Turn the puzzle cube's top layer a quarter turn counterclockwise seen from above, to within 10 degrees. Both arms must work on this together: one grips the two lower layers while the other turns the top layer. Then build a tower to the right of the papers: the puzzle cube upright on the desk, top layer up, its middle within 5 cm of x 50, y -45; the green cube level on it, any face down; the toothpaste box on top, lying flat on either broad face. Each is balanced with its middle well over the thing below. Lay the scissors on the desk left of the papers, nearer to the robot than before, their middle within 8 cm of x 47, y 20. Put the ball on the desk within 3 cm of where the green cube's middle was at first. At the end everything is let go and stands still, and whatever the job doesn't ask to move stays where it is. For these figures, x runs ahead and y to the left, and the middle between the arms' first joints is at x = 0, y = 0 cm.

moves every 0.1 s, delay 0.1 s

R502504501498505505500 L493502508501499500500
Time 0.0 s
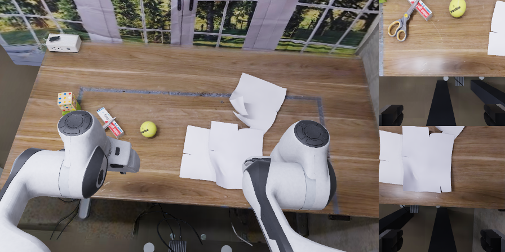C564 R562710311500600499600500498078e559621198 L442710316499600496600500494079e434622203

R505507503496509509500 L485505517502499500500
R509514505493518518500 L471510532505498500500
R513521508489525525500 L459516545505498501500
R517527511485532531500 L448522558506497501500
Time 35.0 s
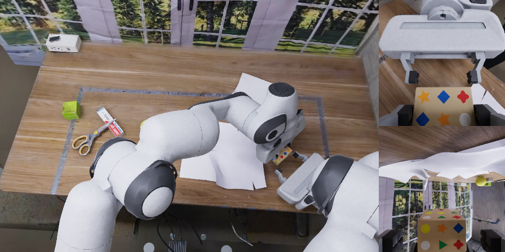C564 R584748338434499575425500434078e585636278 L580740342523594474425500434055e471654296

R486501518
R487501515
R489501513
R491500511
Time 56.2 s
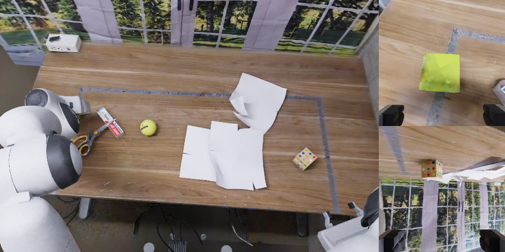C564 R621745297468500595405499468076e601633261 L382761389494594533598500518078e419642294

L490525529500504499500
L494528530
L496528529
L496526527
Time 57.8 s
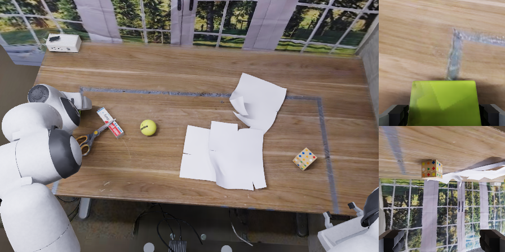C564 R621745297468500595405499468076e601633261 L380772401497594534599499512069e414654302

L500499499500500501495
L499498498500499501490
L499498497500499500490
L499498497500499500490
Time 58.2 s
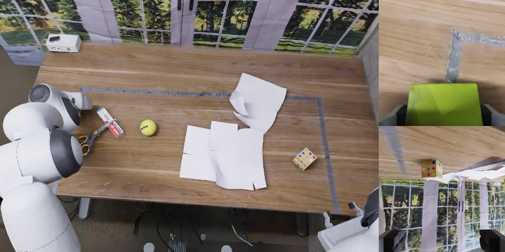C564 R621745297468500595405499468076e601633261 L380772402497594534599499512056e414655302

L500498498500499500495
L501498498500499500495
L501498498500500500495
L501498498500500500505
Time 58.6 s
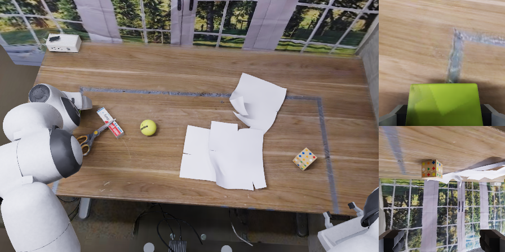C564 R621745297468500595405499468076e601633261 L379772402496594534599499513057e414655302

L501498498
L501498498
L501498498
L501498498
L501498498
L501498498
L501498498
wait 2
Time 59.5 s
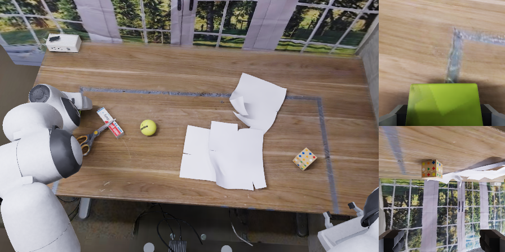C564 R621745297468500595405499468076e601633261 L380772401496594534599499513057e414654302

hold
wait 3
L500489501
L500478501
L505456500
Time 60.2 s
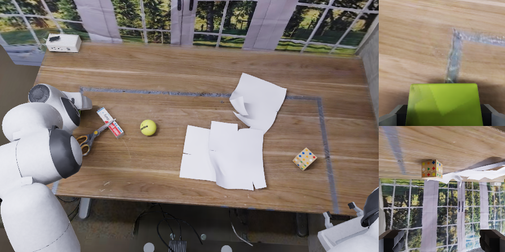C564 R621745297468500595405499468076e601633261 L380771401496594534599499513057e415653301

L510439497499501500500
L526429492498503499500
L539426487498505499500
L557437481498507499500
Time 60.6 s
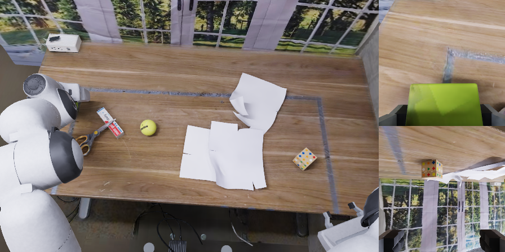C564 R621745297468500595405499468076e601633261 L383755403496593536599500511057e419645296

L570451477497508499500
L581471474497509499500
L586485473497510499500
L587495474498511500500
